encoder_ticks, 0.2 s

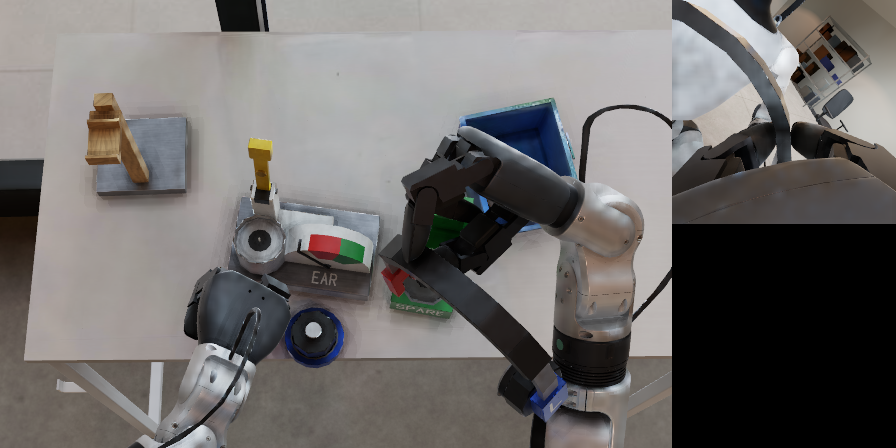R joints -44 -23 -11 2 27 2 61, 253 -60 355, -69 71 -12, 42 53 73, 9, tips -23 79 126, -23 96 123, -56 47 56. L joints -21 31 -54 -3 80 31 -16, 288 97 38, 21 24 -95, 79 -62 1, 42, tips 13 52 126, 11 101 132, 44 34 51. Camera 39 1 1029, 34 -1 -94, -3 -100 0
1550,1788,1921,2074,2353,2074,2736,9,-23,79,126,-23,96,123,-56,47,56,1807,2398,1428,2018,2959,2399,1869,42,13,52,126,11,101,132,44,34,51

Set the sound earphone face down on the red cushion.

1573,1781,1941,2150,2287,1986,2765,0,-23,79,126,-23,97,123,-56,47,56,1807,2398,1428,2017,2960,2397,1867,24,13,52,126,11,101,132,44,34,51
